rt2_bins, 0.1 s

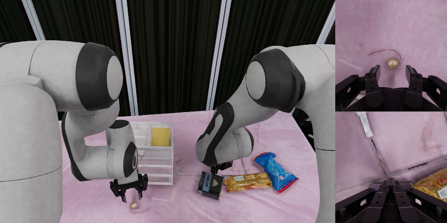R 506 -165 49, -4 2 -100, -38 -92 0, 1. L 399 165 65, -20 -4 -98, -19 98 0, 46. Camera -80 48 940, 73 -3 -68, -5 -100 -1

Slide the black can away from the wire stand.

0 122 131 128 128 128 128 255 128 128 128 128 128 128 117
